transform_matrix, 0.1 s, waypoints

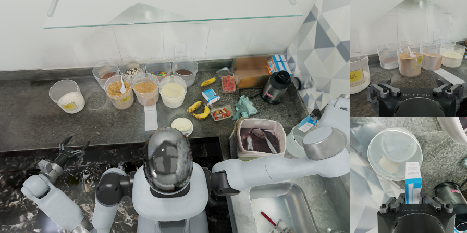R 320 -776 440, 38 -29 -88, 61 79 0, 29. L 301 462 371, 89 -38 -26, -40 -92 -1, 102. Camera -187 -7 1390, 50 -3 -86, -6 -100 0
right matrix: -0.692 0.613 0.381 0.320 0.538 0.790 -0.294 -0.776 -0.481 0.002 -0.877 0.440; gripper: 0.029
left matrix: 0.238 -0.396 0.887 0.301 -0.115 -0.918 -0.379 0.462 0.964 -0.012 -0.264 0.371; gripper: 0.102

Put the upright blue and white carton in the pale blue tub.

right matrix: -0.649 0.672 0.357 0.298 0.588 0.740 -0.326 -0.780 -0.483 -0.002 -0.876 0.438; gripper: 0.018
